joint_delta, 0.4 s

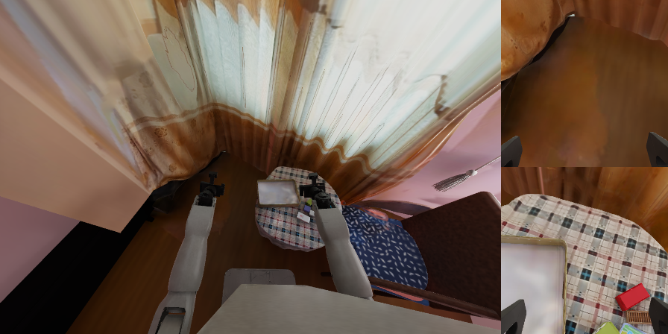R joints 7 -9 1 97 0 -39 0, 587 -283 221, 77 -8 -63, 3 -99 16, 89. L joints -6 10 -1 -96 -1 41 1, 588 289 218, 76 7 -65, -5 -99 -17, 89. Torso joints -275. Base. Camera 162 60 966, 60 1 -80, 1 -100 0

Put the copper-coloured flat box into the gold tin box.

R500500500500500500500499 L500500500500500500500501 B521501508
